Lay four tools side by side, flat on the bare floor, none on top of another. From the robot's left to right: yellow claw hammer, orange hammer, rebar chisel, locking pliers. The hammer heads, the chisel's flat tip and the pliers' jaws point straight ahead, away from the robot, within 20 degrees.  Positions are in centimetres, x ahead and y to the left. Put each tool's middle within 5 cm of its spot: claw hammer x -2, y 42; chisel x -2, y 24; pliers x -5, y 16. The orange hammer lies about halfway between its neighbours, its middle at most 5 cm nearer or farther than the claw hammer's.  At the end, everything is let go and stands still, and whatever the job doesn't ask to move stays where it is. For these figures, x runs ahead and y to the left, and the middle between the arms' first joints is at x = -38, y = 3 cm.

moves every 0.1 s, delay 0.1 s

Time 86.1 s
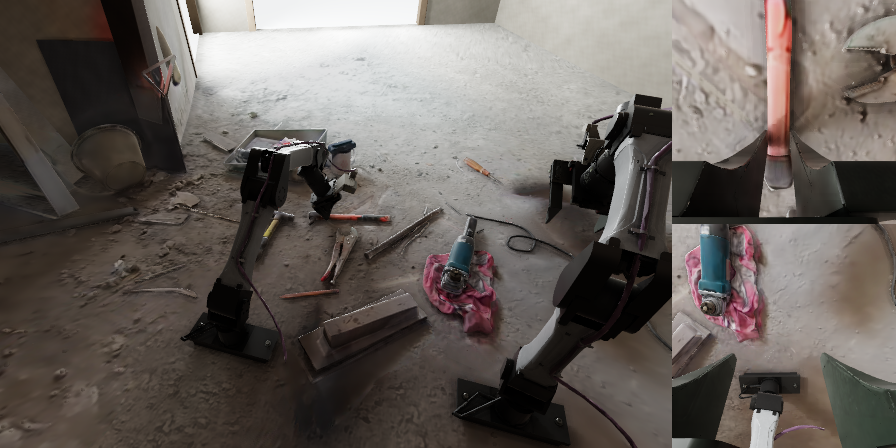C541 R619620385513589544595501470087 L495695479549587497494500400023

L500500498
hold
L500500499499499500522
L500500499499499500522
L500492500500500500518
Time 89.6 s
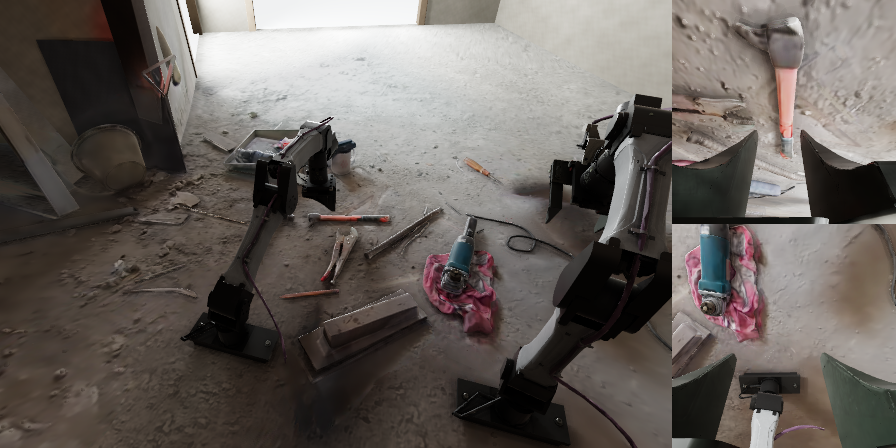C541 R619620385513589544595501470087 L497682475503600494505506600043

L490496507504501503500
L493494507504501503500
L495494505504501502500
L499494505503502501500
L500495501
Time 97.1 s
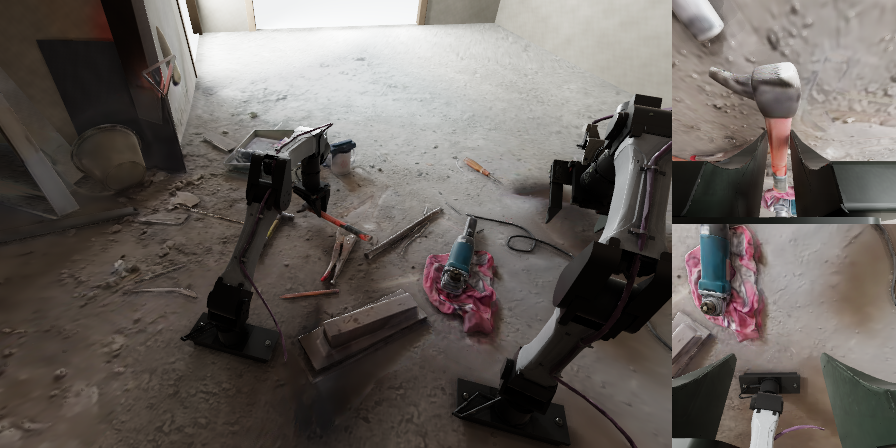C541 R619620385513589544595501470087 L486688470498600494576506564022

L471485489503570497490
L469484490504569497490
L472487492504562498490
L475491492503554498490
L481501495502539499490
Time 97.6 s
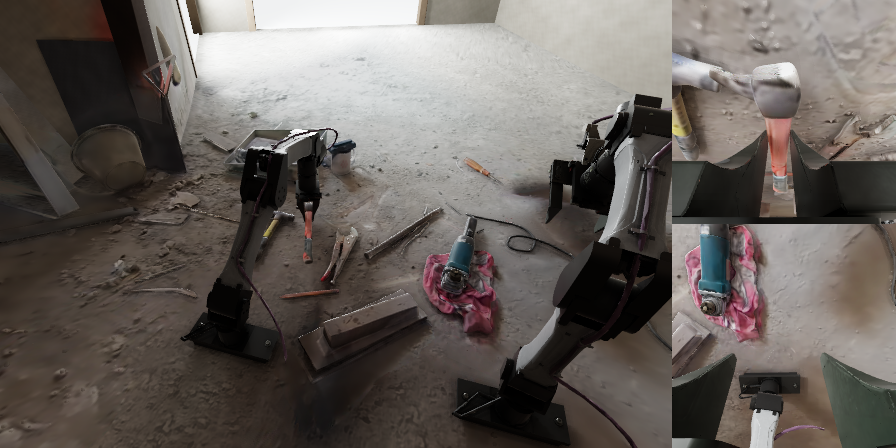C541 R619620385513589544595501470087 L477687465498600496600501491022

L486510498502526499490
L490516499502514499490
L492517499501508500490
L493510499501504500490
L494506500
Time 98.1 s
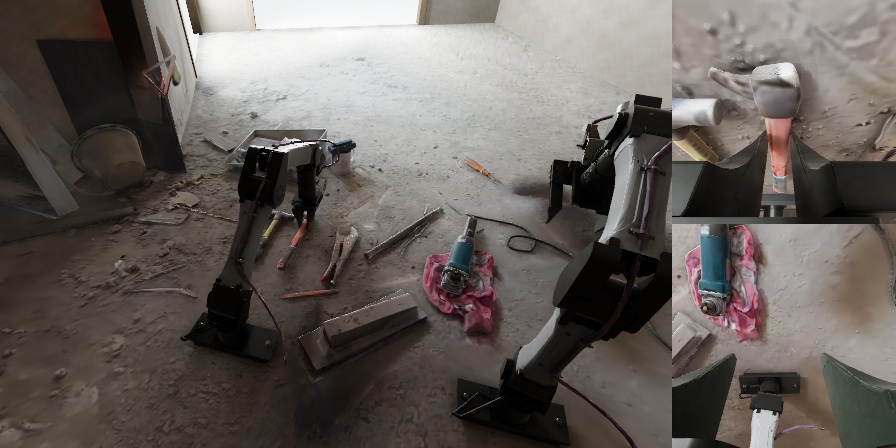C541 R619620385513589544595501470087 L475695465499600497596501471022

L494505499
L494504499
L494503499
L494502499
L494502499
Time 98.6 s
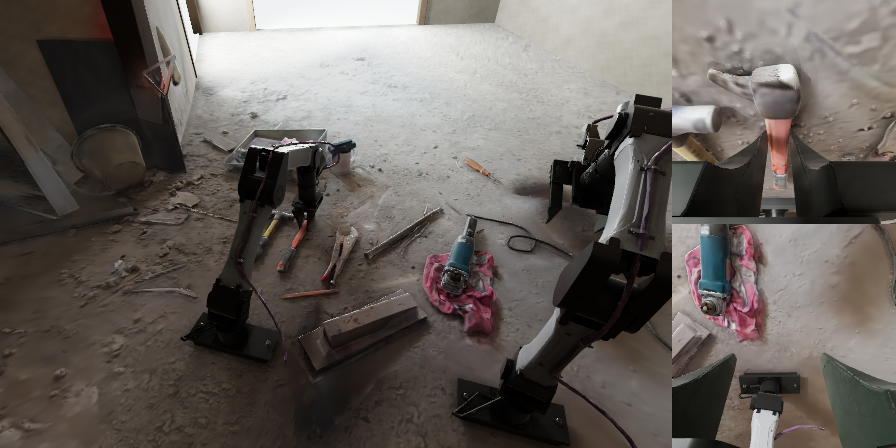C541 R619620385513589544595501470087 L475696465499600498596501470022

L494502499
L494501499
L495501499
L496501499
L496501499
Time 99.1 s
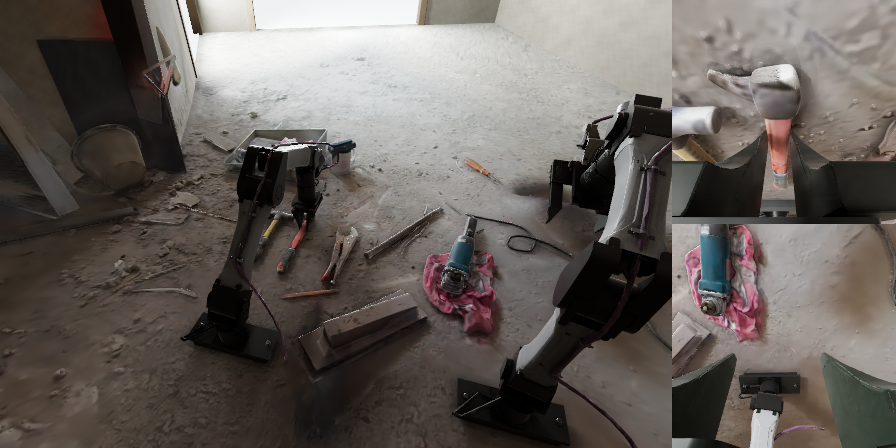C541 R619620385513589544595501470087 L475696465500600498595500469022

L496501499
L497501499
L497501499
L497501499
L498501499
L498501500
L498501500
L498501500
L498501500
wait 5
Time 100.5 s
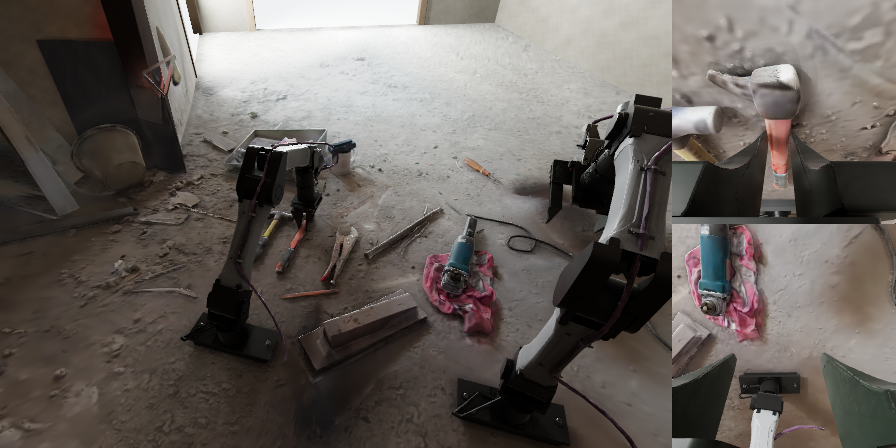C541 R619620385513589544595501470087 L474696465500600498595500470022

hold
L503501500
L503501500
L503500500500501500522
L503500500500501500522
L503490500501501500518
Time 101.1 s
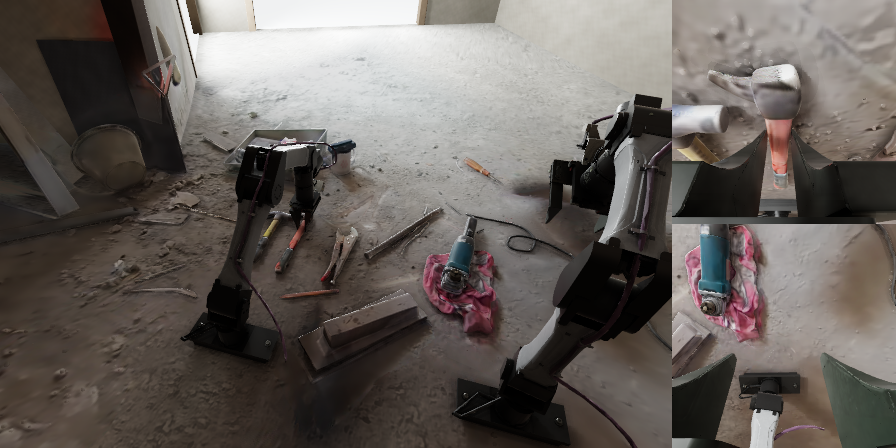C541 R619620385513589544595501470087 L473696465498600499595502470042

L505481500
L508464501501501497500
L513449506504501496500
L531453509509505494500
L547461508513508493500
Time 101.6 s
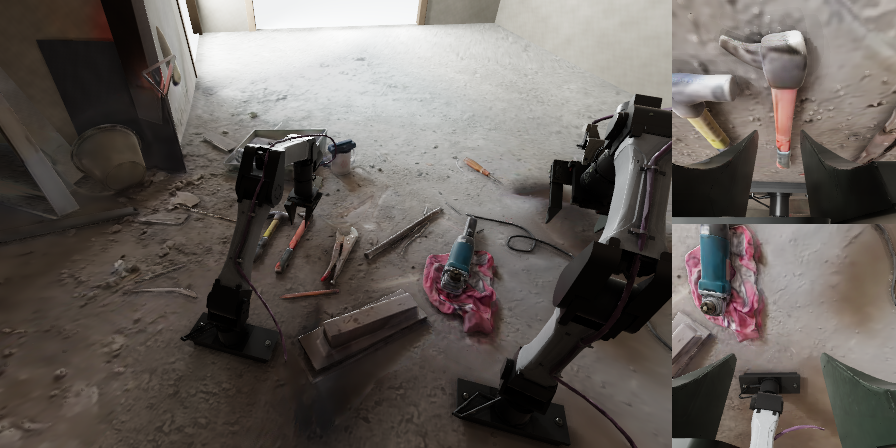C541 R619620385513589544595501470087 L472687464496600496595503470043

L572472502516514491500
L591478499518517489500
L600480496519519487500
L598483491517519487500
L595484491517518486500
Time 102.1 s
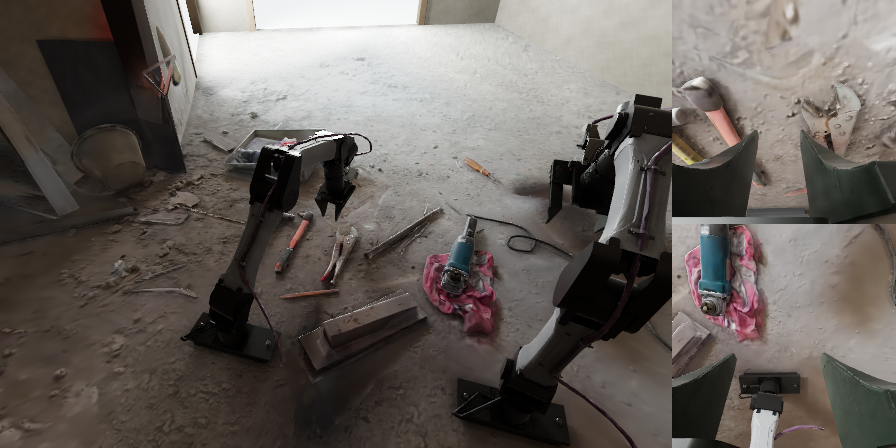C541 R619620385513589544595501470087 L504683464508598518586503448043

L594484492516518486500
L594485492515518485500
L597488494514519484500
L587498492511518487500
L577507490508518489500
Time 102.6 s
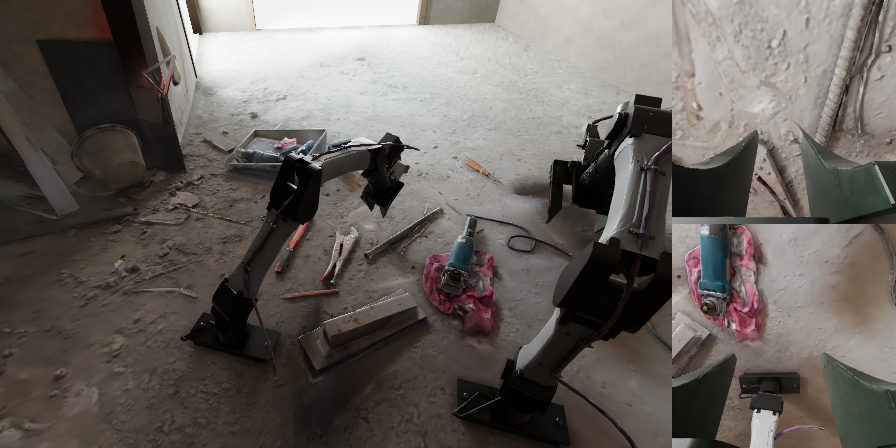C541 R619620385513589544595501470087 L541677463532587536572502431043

L555507491505514492500
L539503493502511494500
L525499494501507495500
L518498494500506496500
L515501492499505497500
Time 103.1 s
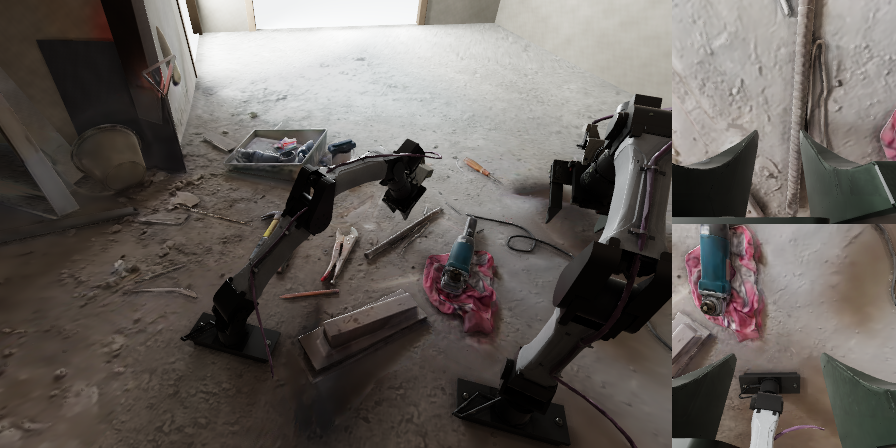C541 R619620385513589544595501470087 L552679463539584538566503425043

L515500492499505497500
L515500492499505497500
L515501492499505497500
L512503491498505497500
L509503493498504498500
L505502497
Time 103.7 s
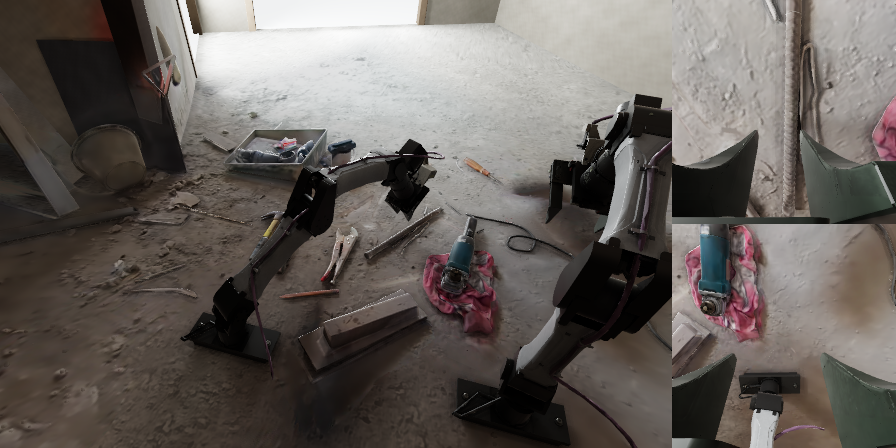C541 R619620385513589544595501470087 L555679461542583536563501423043

L502502499
hold
hold
hold
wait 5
L500502499500500500487
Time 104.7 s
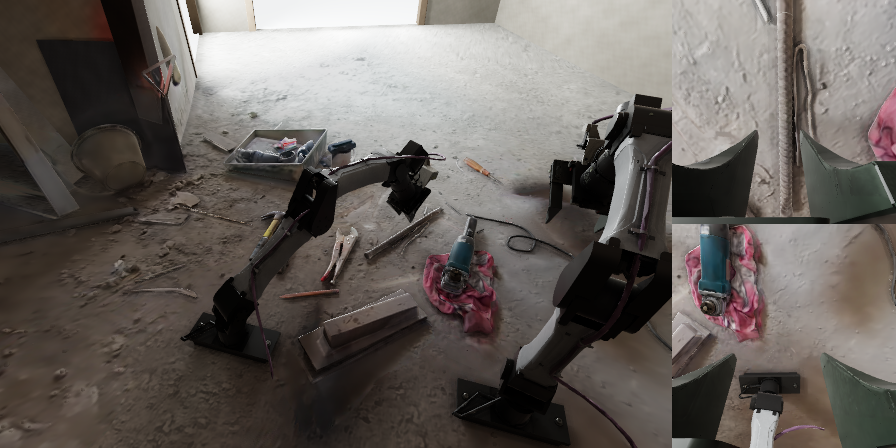C541 R619620385513589544595501470087 L555680461543583535563500422043

L501505498500501500487
L501514496500502501493
L500522493499502502500
L499525492499502502500
L498524493
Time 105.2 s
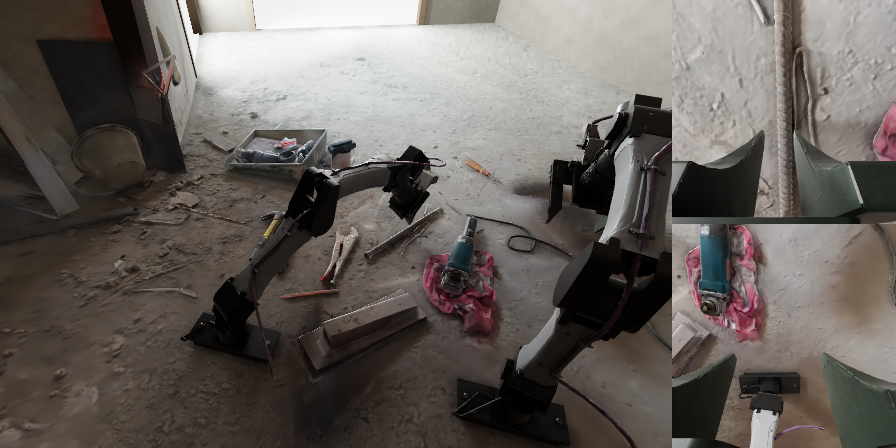C541 R619620385513589544595501470087 L557686461544582535562501421030

L497521495
L497516496
L497508498
L495504499
L494501502
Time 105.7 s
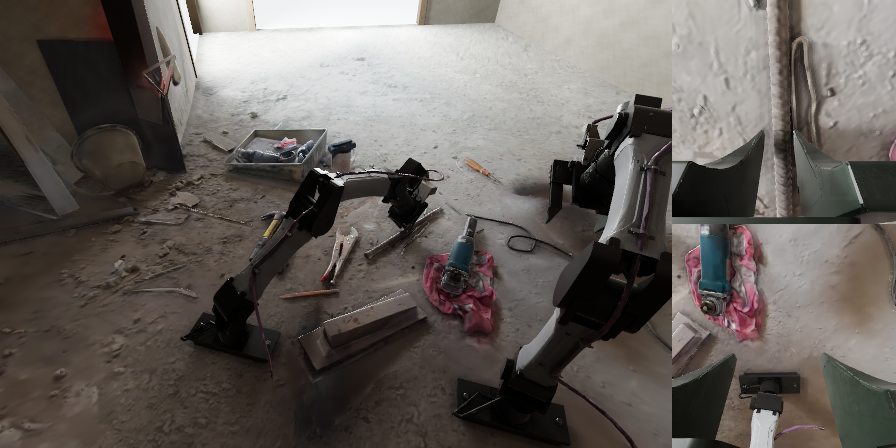C541 R619620385513589544595501470087 L557692460544583535561501421030

L493500504
L493503503
L494505502
L493506502
L493505502
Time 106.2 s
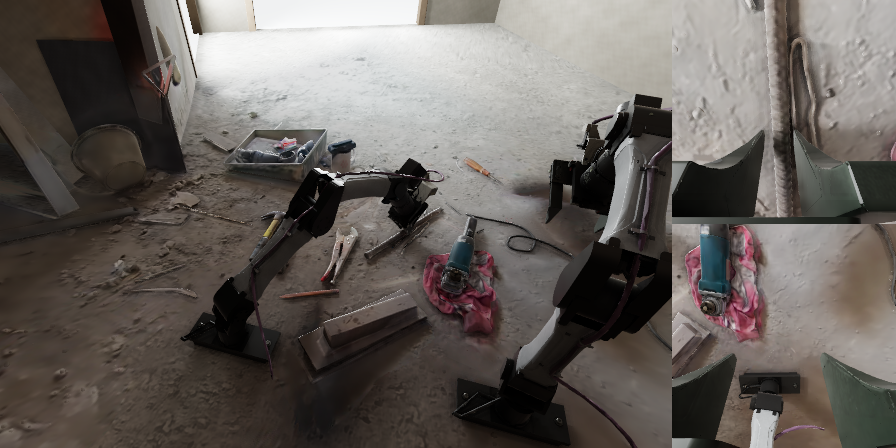C541 R619620385513589544595501470087 L557693460545582535560501420030

L493505502
L493506502
L492506501
L492505501
L492505501
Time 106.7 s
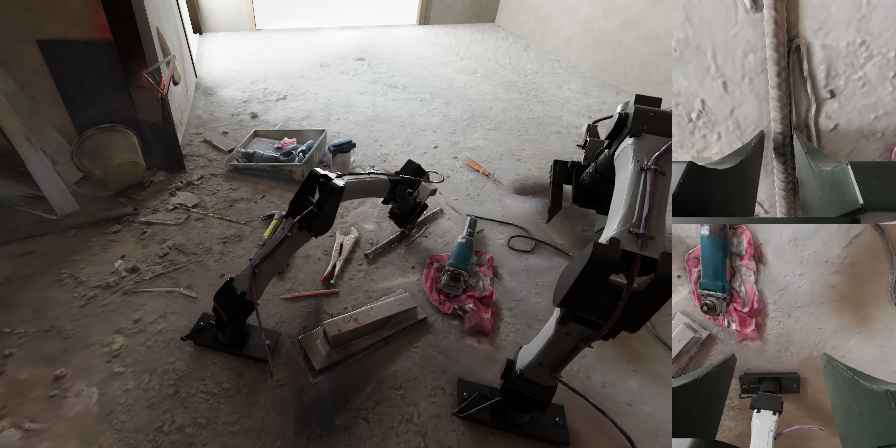C541 R619620385513589544595501470087 L557693460545582535560501420030

L492505501
L492505501
L492505501
L492504501
L492504501
L493504500
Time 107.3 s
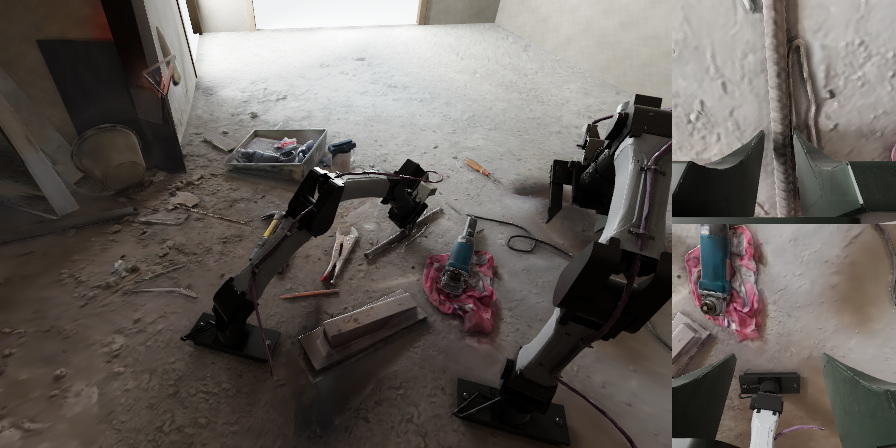C541 R619620385513589544595501470087 L557693460546582534560500420030

L494504500
L495504500
L496504500
L496503500
L497503500
L497503501
L498503501
L498503501
L498503501
L498502501
L498502501
L498502501
L498502501
L499502501
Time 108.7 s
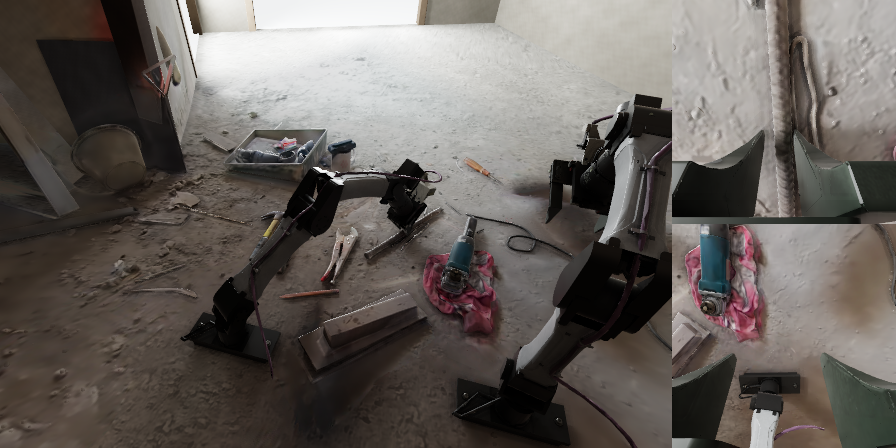C541 R619620385513589544595501470087 L556693460546582534560500420030

L499502501
L499502501
L499502501
L499502501500500501471
L499502501500500501471
L499501503501499500483
L499501503501499500483
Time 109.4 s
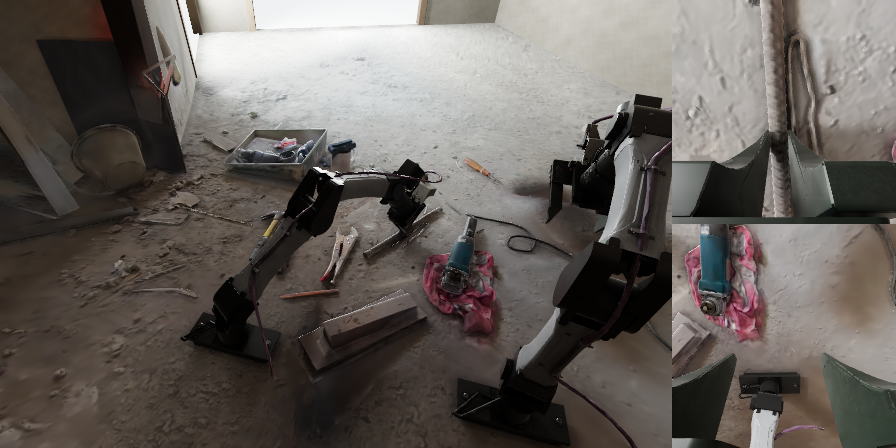C541 R619620385513589544595501470087 L556694460546582533559499420018

L498502503500499501483
L498494503
L499484503
L501469504
L508453506502501496490
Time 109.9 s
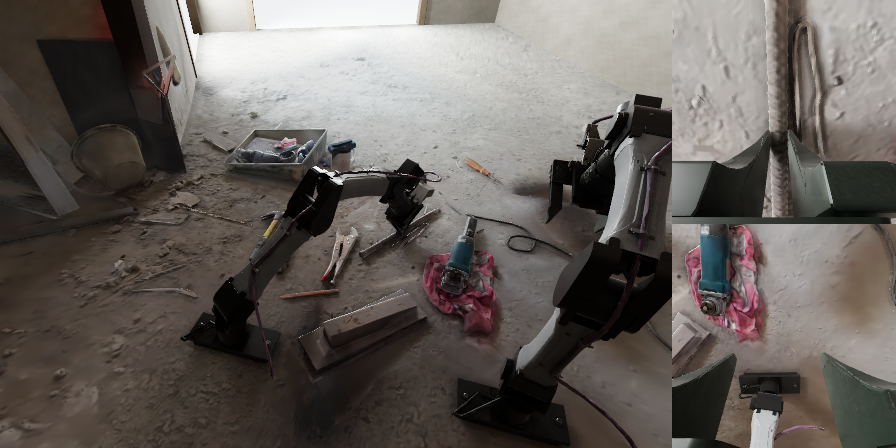C541 R619620385513589544595501470087 L552694459539587531561501421017

L516445508504501492490
L522437510506501489490
L527439511508501486490
L529442512509502484490
L531444512509502483490
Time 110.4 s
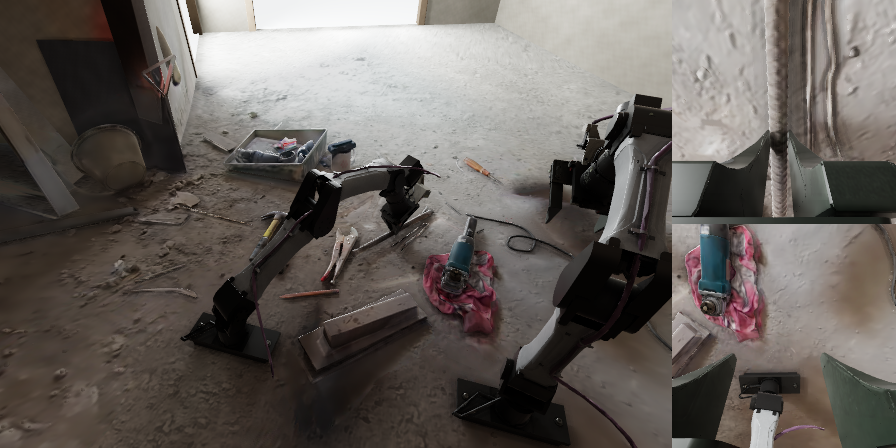C541 R619620385513589544595501470087 L548692457531591527561503421018

L531444512509502483490
L532444512509502483490
L531443511509502483490
L529447510508502484490
L522456506506502487490
L517464502505502490490
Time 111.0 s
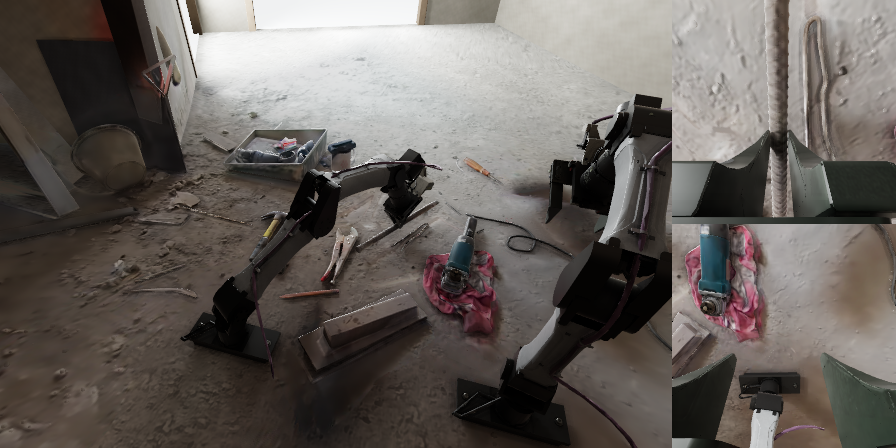C541 R619620385513589544595501470087 L552686461538587532561502421018

L511472500503501493490
L506475499503500495490
L504477500503500496490
L503480500502500497490
L502488500
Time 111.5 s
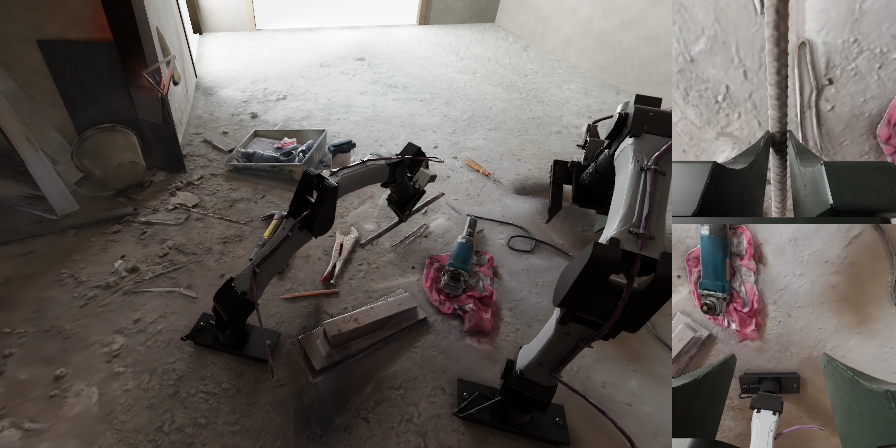C541 R619620385513589544595501470087 L554679461543584534561501420018

L501498499
L499506498
L499507498
L499507498
L500506499
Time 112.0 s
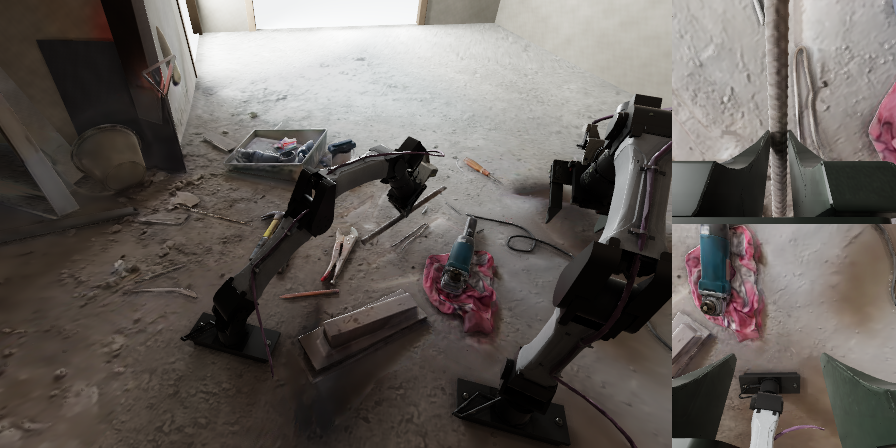C541 R619620385513589544595501470087 L554678461544583534561500420017

L501505500
L501505500
L501505500
L501506499
L500507499
L500507499
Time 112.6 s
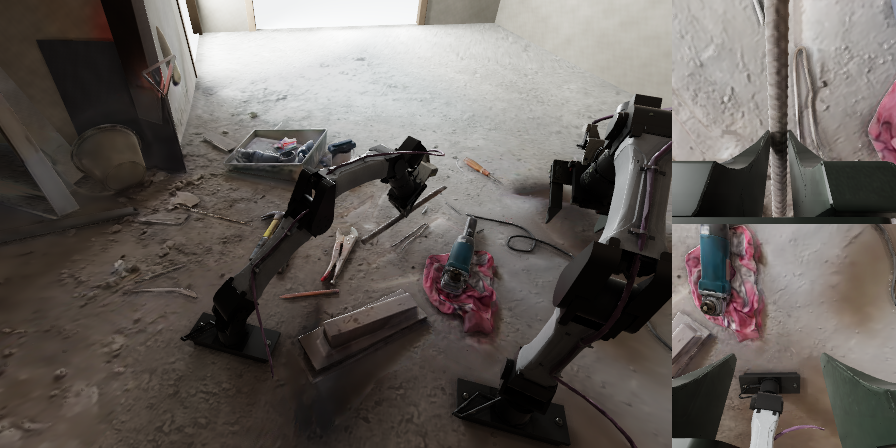C541 R619620385513589544595501470087 L555677461544583534560501420017

L500507500
L499506500
L499506500
L495506499500499501490
L490507498500498501490
L466507492499492502490
L443497487499487502490
L426480486501482500490
L416469494504478497490
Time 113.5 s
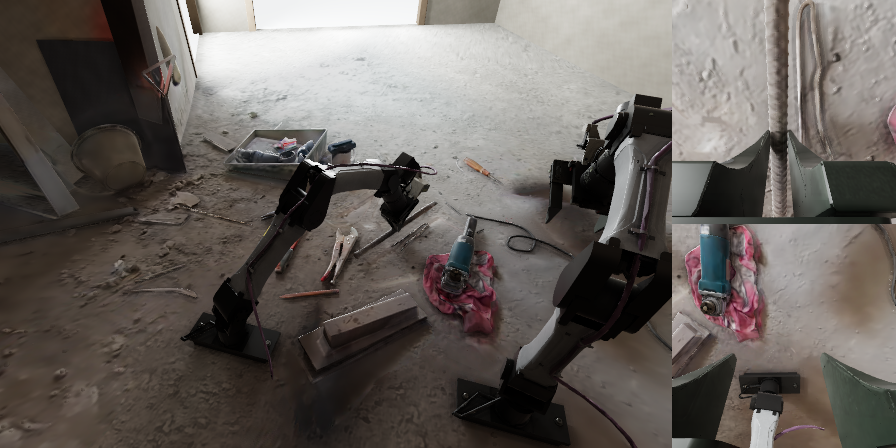C541 R619620385513589544595501470087 L544687454539586532565499424017

L408470498506475498490
L404480496504474500490
L404493490502474502490
L406502486501475502490
L414506486500477502490
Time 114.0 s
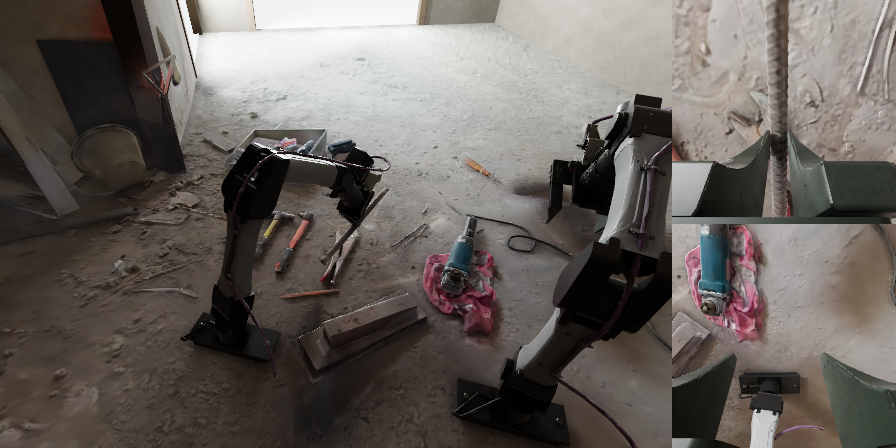C541 R619620385513589544595501470087 L510679451530583546584499446017

L422507488501479502490
L445516493501485502490
L464527495501490502490
L479537495500494502490
L483543492498496503490
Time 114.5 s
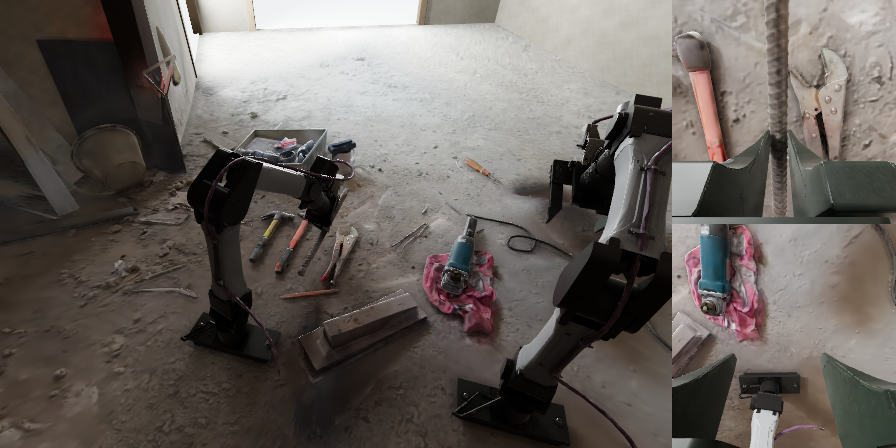C541 R619620385513589544595501470087 L493683449524581554592498461017

L483541492496496504490
L483539492495497506490
L482534490494497506490
L482532489494497506490
L482529489494497506490
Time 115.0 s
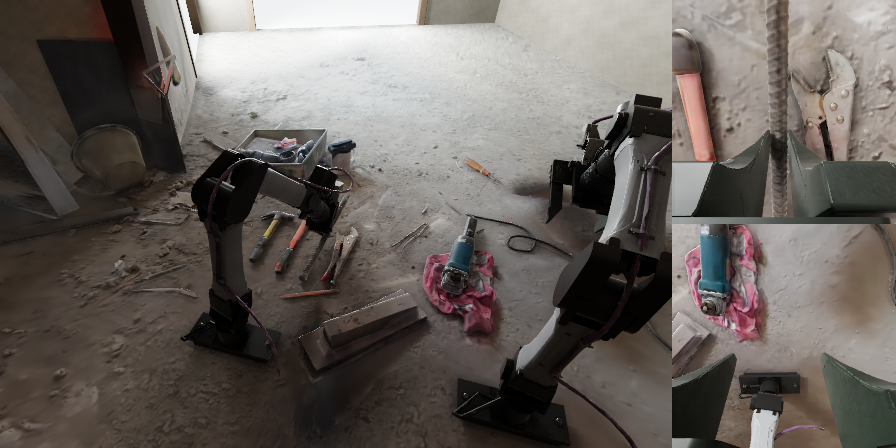C541 R619620385513589544595501470087 L493688450525579555592498461017

L481528489494497506490
L481527489494497506490
L482527489494497506490
L482526490495497506490
L483523490495497505490
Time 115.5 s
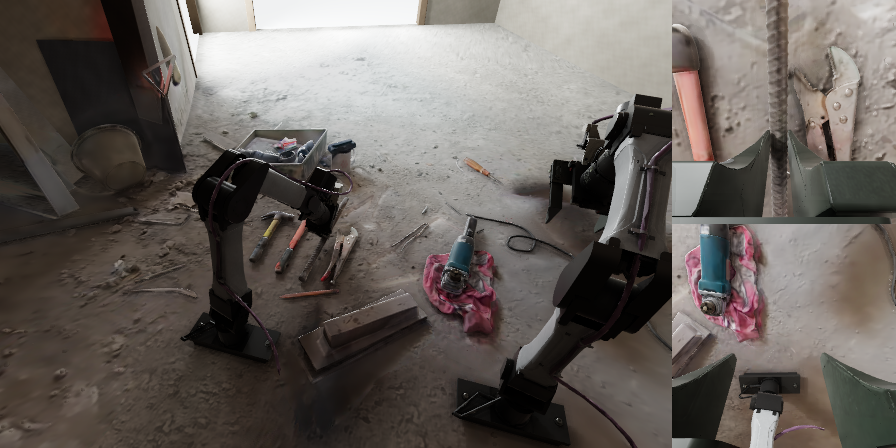C541 R619620385513589544595501470087 L492691449524581554593498462017

L487515493497498504490
L494505499
L494505499499499502490
L494505499499499502490
L494505499499499502490
L494505499
L494505499
L494505498
L494505499
L494505499
L494505499
L494500499499499502514
L494495498499499502513
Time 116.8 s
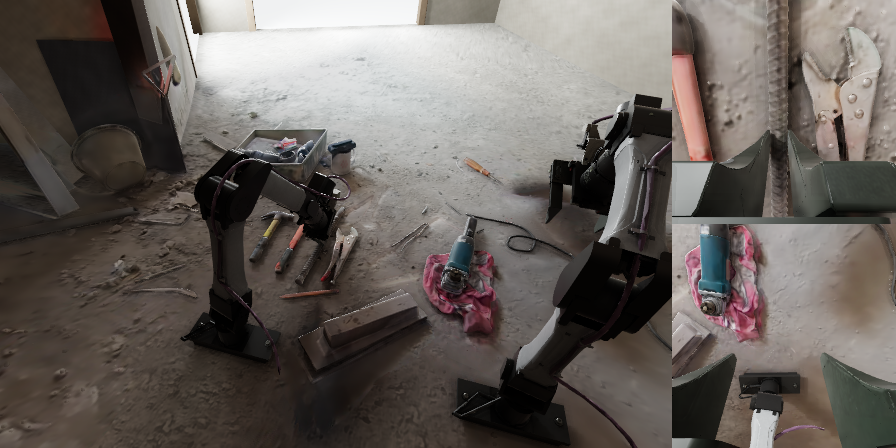C541 R619620385513589544595501470087 L490693448522582552593499463018

L495491499499499502511
L500487497
L500471498
L502456499
L504453504504501499500
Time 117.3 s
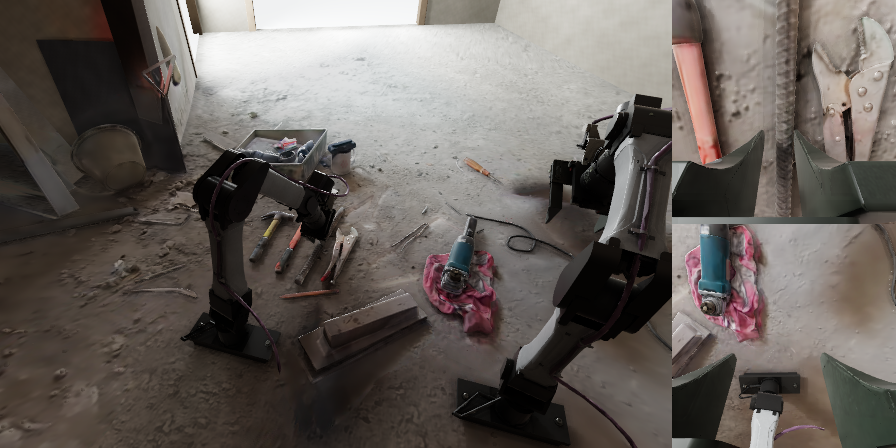C541 R619620385513589544595501470087 L487690445517586548594501465030

L507457508506501497500
L507452500503500498500
L505444493499499499500
L507421492501498497500
L510405492503496495500
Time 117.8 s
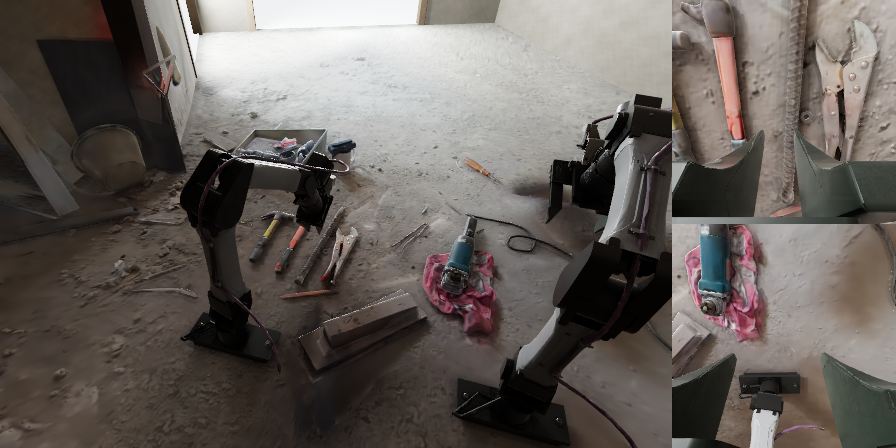C541 R619620385513589544595501470087 L484673444512587547594504468030

L510413492503496495500
L512427493503497495500
L512458492502499496500
L512478493501501496500
L510490492500502497500
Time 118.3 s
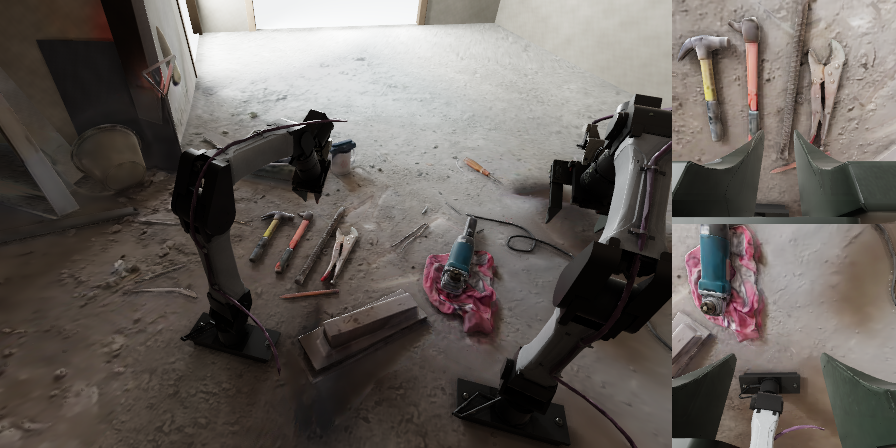C541 R619620385513589544595501470087 L484650444511586550596503474030

L510491492500502497500
L510490492500503497500
L510490492500503497500
L509490494500502497500
L507492496500502497500
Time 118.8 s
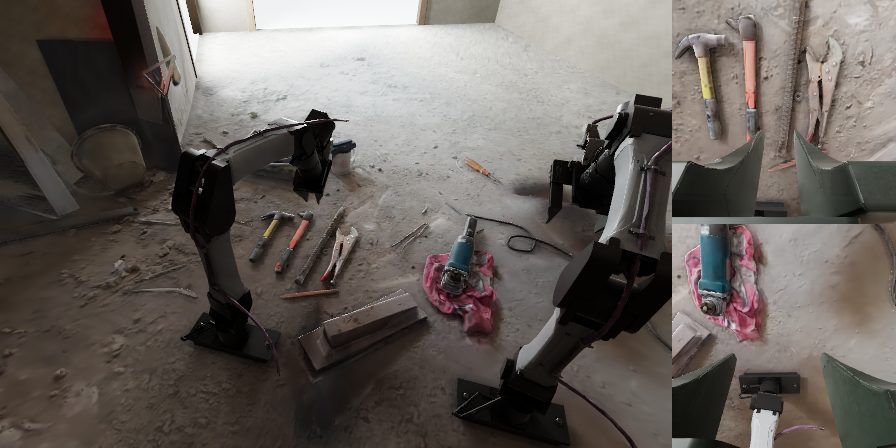C541 R619620385513589544595501470087 L485649443511586550596503473030

L504495497
L503498497
L502500498
hold
hold
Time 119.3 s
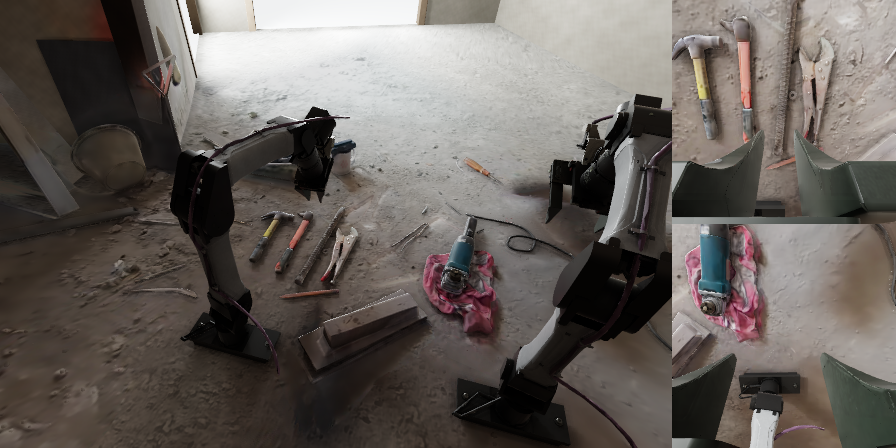C541 R619620385513589544595501470087 L487647442514586549596501472030

hold
hold
hold
hold
hold
